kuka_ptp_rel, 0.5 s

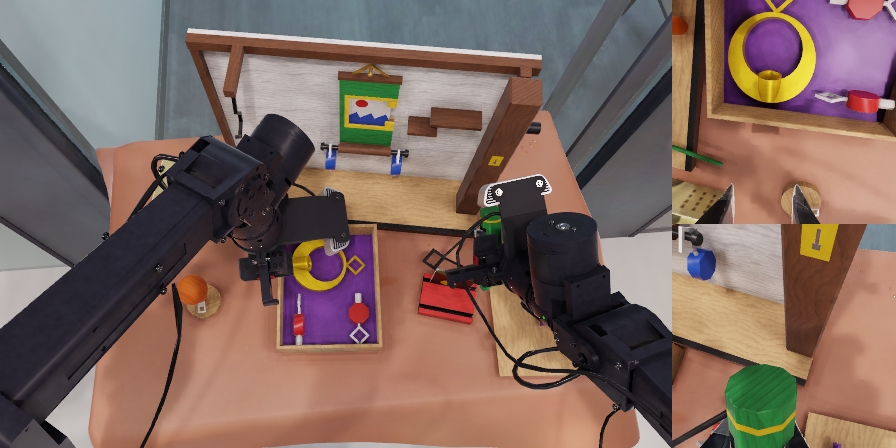R joints 18 77 42 -6 4 5, 363 -201 154, 70 15 -70, 19 -98 -2, 26. L joints -32 115 100 -65 -2 52, 359 78 146, 10 -6 -99, -99 -9 -10, 27. Camera 126 -3 813, 37 0 -93, -3 -100 -1

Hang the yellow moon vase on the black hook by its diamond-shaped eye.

R: PTP_REL {A1 -2.45, A2 -0.42, A3 0.99, A4 -3.60, A5 -0.87, A6 -6.11}
R: GRIP(0.0)
L: PTP_REL {A1 -6.28, A2 11.11, A3 6.09, A4 -1.46, A5 -2.98, A6 1.87}
L: GRIP(28.0)
